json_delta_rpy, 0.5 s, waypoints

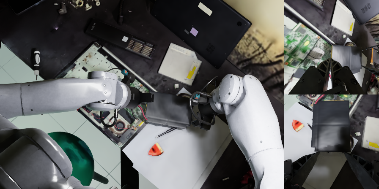R 422 78 55, -18 29 -94, 85 53 0, 67. L 335 220 59, 42 -22 -88, 50 -75 43, 0. Camera 92 7 1102, 24 22 -95, 68 -74 0

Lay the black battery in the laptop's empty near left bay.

{"right": {"position": {"x": -27.2, "y": 67.2, "z": 7.7}, "rotation": {"roll": 4.7, "pitch": 2.4, "yaw": -13.9}, "grip": 0.82}, "left": {"position": {"x": 25.1, "y": 52.2, "z": 5.4}, "rotation": {"roll": -1.8, "pitch": -1.4, "yaw": -15.5}}}
